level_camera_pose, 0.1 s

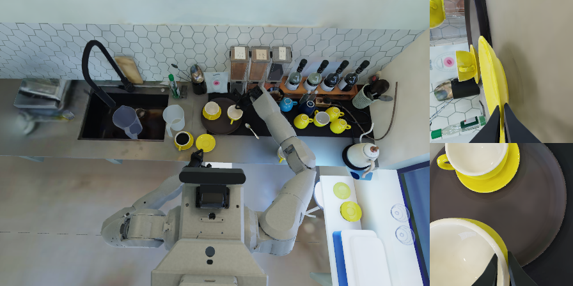R 119 1266 667, -47 88 8, 44 16 88, 9. L -103 1359 408, 38 35 86, -15 94 -32, 4. Camera 1393, -1 95 32, 100 1 0
R530817417453588508544516588009 L474840352538535586485594468004

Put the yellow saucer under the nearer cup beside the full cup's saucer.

R526816414454589507544516588000 L474845351538536585486593467000
